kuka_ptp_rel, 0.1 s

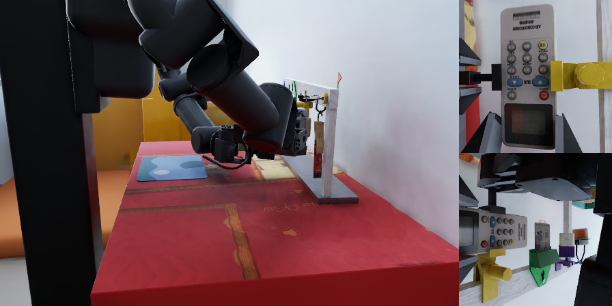R joints -29 -59 71 -96 45 -10 -34, 413 -116 158, 57 82 0, 0 0 100, 53. L joints -21 8 -79 -67 24 -23 64, 425 -68 87, 99 -7 -8, -7 -100 0, 24. Camera 73 -1070 334, 15 96 -24, 99 -15 0

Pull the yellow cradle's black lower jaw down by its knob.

R: GRIP(12.3)
L: GRIP(26.6)
